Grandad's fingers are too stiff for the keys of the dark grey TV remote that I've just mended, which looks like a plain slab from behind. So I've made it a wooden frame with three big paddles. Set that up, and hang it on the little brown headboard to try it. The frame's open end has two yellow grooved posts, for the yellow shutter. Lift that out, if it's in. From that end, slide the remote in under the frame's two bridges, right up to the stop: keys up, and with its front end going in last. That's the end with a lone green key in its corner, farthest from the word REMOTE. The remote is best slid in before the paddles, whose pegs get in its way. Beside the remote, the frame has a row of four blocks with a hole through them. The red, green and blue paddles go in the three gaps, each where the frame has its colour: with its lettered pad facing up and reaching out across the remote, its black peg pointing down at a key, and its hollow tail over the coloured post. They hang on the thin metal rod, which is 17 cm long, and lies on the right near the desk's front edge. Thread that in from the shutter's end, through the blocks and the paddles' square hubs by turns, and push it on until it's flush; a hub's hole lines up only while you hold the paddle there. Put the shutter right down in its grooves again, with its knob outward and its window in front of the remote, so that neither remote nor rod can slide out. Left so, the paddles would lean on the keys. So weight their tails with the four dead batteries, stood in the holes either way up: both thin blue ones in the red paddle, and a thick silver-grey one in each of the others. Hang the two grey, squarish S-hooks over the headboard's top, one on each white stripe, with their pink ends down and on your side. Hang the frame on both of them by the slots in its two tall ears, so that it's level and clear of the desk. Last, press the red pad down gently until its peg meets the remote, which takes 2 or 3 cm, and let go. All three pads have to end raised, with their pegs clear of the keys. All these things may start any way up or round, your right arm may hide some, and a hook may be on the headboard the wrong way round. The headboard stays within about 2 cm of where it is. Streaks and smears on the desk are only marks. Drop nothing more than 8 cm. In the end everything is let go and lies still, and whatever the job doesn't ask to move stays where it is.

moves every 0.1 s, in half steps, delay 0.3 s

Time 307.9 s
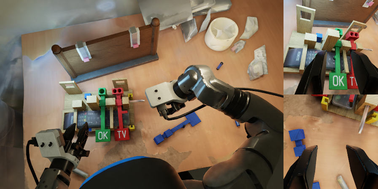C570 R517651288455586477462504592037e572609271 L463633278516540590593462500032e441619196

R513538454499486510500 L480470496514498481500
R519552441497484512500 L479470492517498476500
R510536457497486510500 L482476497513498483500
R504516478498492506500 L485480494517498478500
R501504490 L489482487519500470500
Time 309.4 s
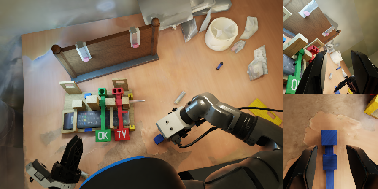C570 R520661275450581470448500586037e578612261 L466629269528484595551419471032e460627182

R502504492 L512522489503502488500
R503504490 L511520491503502490500
R503504490 L511518491503502490500
R503504490 L509516492502500492500
R503504490 L509516492500500492500
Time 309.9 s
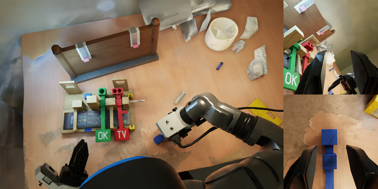C570 R520661275450581470448500586037e578612261 L469633267528475593542416465032e464630182

R503502490 L509514492500500492500
R502502494 L509514492500502494500
R502502494 L506512493
R502502494 L505510497
R502502494 L505508497
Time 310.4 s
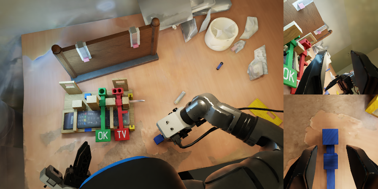C570 R520661275450581470449500586037e578612261 L470634266527471592538415462032e466631182

R502502494 L503508497
R502502494 L503506497
R502502494 L502506499
R502502494 L502506499
R502502494 L503506497
L503506497
L503506497
L502506499
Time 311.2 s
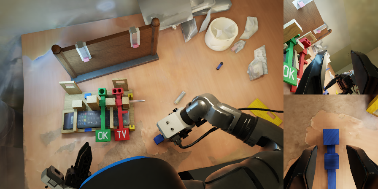C570 R521661274450581469449501586037e578612261 L470635265527471592537415462032e467631182

L502506499
L503506497
R491510495 L503506497
R485520494 L502506499
R485522494 L502506499
R490520497503500497500 L503506497
R492516498 L503506497
R496510501 L503506497
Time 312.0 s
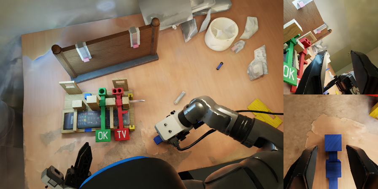C570 R518664273449580468448501586037e577614260 L470635265527471592537415462032e467631182

R496510499 L502506499
R494510498 L502506499
R494510500 L503506497
R496508501 L503506497
R496508501 L503506497
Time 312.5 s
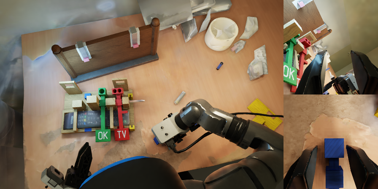C570 R517666272450581468448501585037e576616260 L470635265527471592537415462032e467631182

R494510498 L502506499
R496506501 L502506499
R498504501 L503506497
L503506497
R499500502500500500462 L503506497
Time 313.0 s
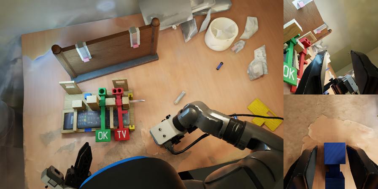C570 R516668271450581469448501585037e575617260 L470635265527471592537415462032e467631182

R499500502500500500462 L502506499
R498500501500500500478 L502506499
R499500502500500500479 L503506497
R498500501500500500479 L503506497
R498498501500500500479 L503506497
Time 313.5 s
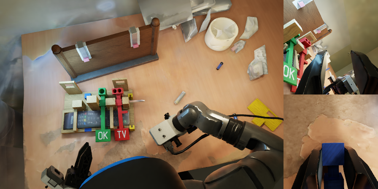C570 R516668271450581469448501585022e575618260 L470635265527471592537415462032e467631182

L502504499
L502504499
L503506497
L503506497
L503506497
L502504499
L502504499
L503506497
L503506497
L502506499
L502504499
L503506497
L503506497
R500484500 L532514503
R500466500 L560522509
R499466502 L558520508
R494452513490506506490 L562522507
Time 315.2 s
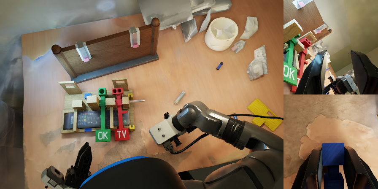C570 R516668271451581469448501585022e575617261 L471636266526471592537415462032e468631182

R490438522480512511490 L573526508
R490446522482512512490 L562524507
R488446526475514514490 L539516501
R486440534470516517490 L518510497
R482428541463520519490 L511506497
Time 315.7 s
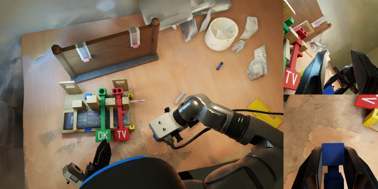C570 R514657274446577465451505587022e575615263 L484639268526470592537415462032e475634184

R482426541461522520490 L509504498
R482426541461522520490 L509504498
R484426541461522520490 L509504496
R483428539462522523490e488482526 L509504496
R481430538460522522490e489480524 L509504496
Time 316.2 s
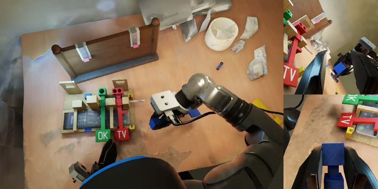C570 R511644281433559455460521589022e572614268 L485640268526471592538415463032e477634184

R480438534460520522490 L509504496
R477446531461520520490 L509504496
R476454524461520520490 L511504497
R476456524462522523490 L511504497
R473462521462522523490 L507504498
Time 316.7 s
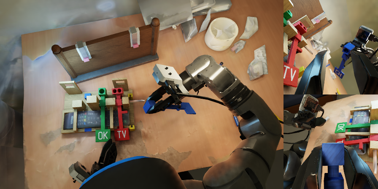C570 R506630288419535452467541585022e569612273 L485640268526471592538415463032e477634184

R472466519464522523490 L505504497
R471474515465520521490e490516497 L505504497
R470480512465520521490e490520493 L505502497
R467490507463520521490 L505502497
R464496502460520522490 L505502497
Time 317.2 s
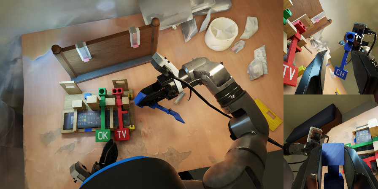C570 R500625290410512457471558577022e565616273 L485640268527471592537415463032e477634184

R466498501463522521490 L505502497
R466502501465522521490 L505502497
R466504496465520521490 L504502499
R464506496467520522490
R477500500479514515490
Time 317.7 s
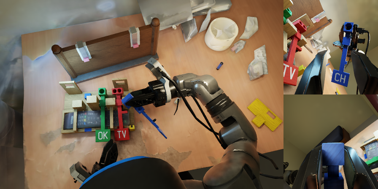C570 R492625290405488471472574561022e562623269 L486640268527472592537415463032e477634184

R481500501482512513490
R479502500480512513490
R478506498477512514490
R487504501485508508490
R490504499488506507490
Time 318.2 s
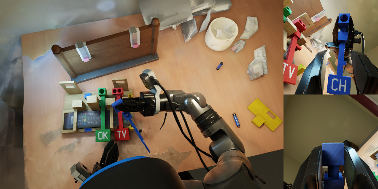C570 R485627288405471487469582547022e557631262 L486640268527472592537415463032e477634184

R488504497490506507490
R487504496488506507490
R488504497490506507490
R488502497490504507490
R490504497490504507490
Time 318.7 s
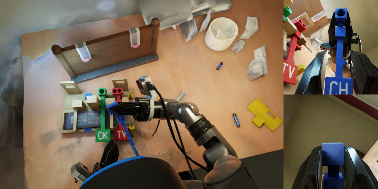C570 R482628287406466495467585542022e554634258 L486640268527472592537415463032e477634184

R490504497488504505490
R492502498491504504490
R495500496495502503490
R497498497
R497496497
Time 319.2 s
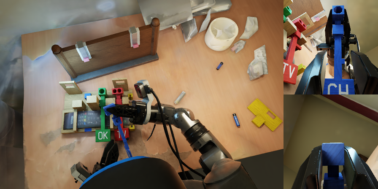C570 R480630287407462501465586537022e552635255 L486641268527472592537415463032e477634184

R497496497
R497496495
R497496495
R497496497
R497496497
R497496497
R497496497
R497496497
R497496497
R499496498
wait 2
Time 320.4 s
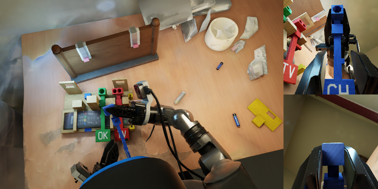C570 R480630287408462502465586536022e551636255 L486641268527472592537415463032e477634184

hold
L506496514
L511492526501502498500
L515492529
L512494522
L510498517498504499500
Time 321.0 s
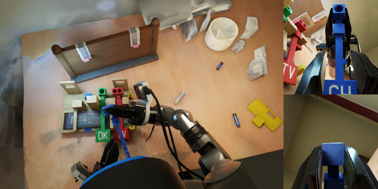C570 R480629287408461502464586536022e551636255 L486640269527472592537415463032e477635185

L507498510
L507498510
L507496512
L505496512
L506498510
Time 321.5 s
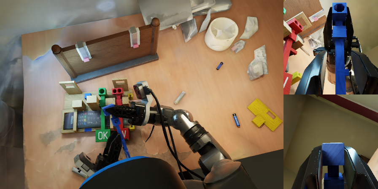C570 R480629287408461502464586536022e551636255 L488639274528472592536414463032e477637189

L507496512
L507496512
L504498507
hold
L502500501500500500469
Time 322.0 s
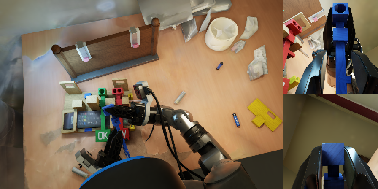C570 R480629287408461502464586536022e551636255 L489638277528472592535414463032e477638190

L502500501500500500469
L502500501500500500483
L502502501499500502489
L502502501498500501489
L502502501498500499489
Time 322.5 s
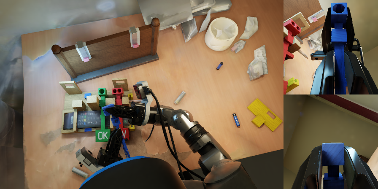C570 R480630287408462502465586536022e551636255 L489638277528471592535414462012e477638191

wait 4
R498500499500500500514
R498500499500500500513
R498500499500500500510
L499496498
L499496498
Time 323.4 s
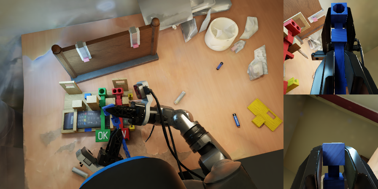C570 R480629287408461502464586536028e551636255 L489638277528472592535414463012e477638191

L498496499
R516508501 L498496499
R532516499 L498496499
R552522498 L500496500
R563526499502498499500 L500496500
